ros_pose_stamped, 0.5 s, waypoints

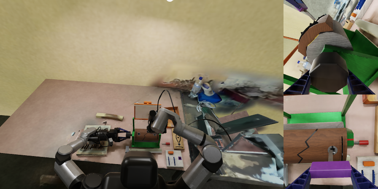R 363 -133 234, 33 1 -95, -1 -100 -1, 60. L 405 72 105, 0 -100 1, -45 -1 -89, 54. Camera -91 -22 1077, 70 -1 -71, 2 -100 3
right_pose: {position: {x: 0.3625, y: -0.1332, z: 0.2336}, orientation: {x: -0.986, y: 0.005, z: -0.165, w: 0.005}}
right_gripper: {position: 0.0597}
left_pose: {position: {x: 0.4046, y: 0.0717, z: 0.1052}, orientation: {x: 0.162, y: -0.685, z: 0.691, w: 0.162}}
left_gripper: {position: 0.0543}

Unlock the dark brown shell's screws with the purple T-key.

right_pose: {position: {x: 0.3618, y: -0.1372, z: 0.2290}, orientation: {x: -0.986, y: 0.006, z: -0.167, w: 0.011}}
right_gripper: {position: 0.0436}
left_gripper: {position: 0.0297}
